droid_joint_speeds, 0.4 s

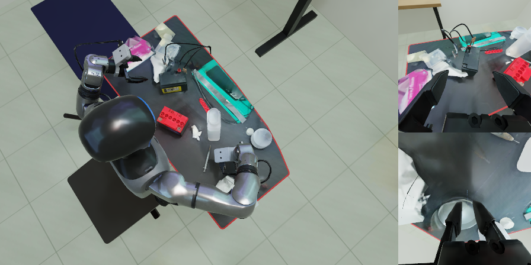R joints -95 -71 111 -4 -4 -15 52, 247 -183 33, -5 1 -100, 58 82 -2, 20. L joints 18 39 71 -47 -18 74 -77, 164 279 173, 76 -31 -57, -34 -94 5, 82. Camera 70 -182 905, 15 19 -97, 78 -62 0

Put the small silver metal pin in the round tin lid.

[0.01, 0.02, 0.00, 0.04, 0.00, -0.03, -0.01, 1.00, 0.00, 0.00, 0.00, 0.00, 0.00, 0.00, 0.00, 0.00]
